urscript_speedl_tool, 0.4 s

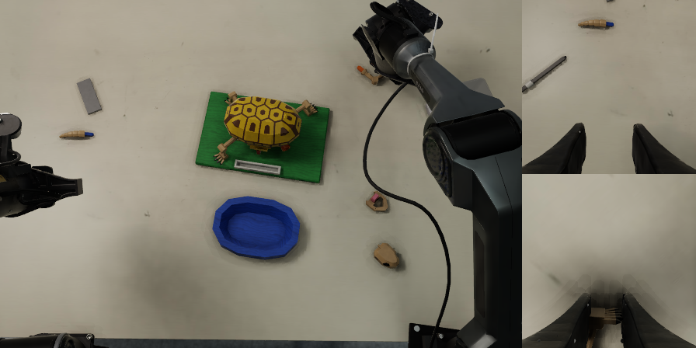R 236 849 496, 27 93 24, 71 -3 -70, 23. L -313 672 221, -1 92 40, 100 -1 4, 33. Camera 865, -1 94 33, 100 1 0

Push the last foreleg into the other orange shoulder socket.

speedl(in_tool([0.002, -0.013, -0.063, 0.06, -0.04, 0.06]), a=5) # right
rq_move(222) # right
speedl(in_tool([0.066, 0.061, -0.034, -0.21, 0.11, -0.06]), a=5) # left
rq_move(170) # left
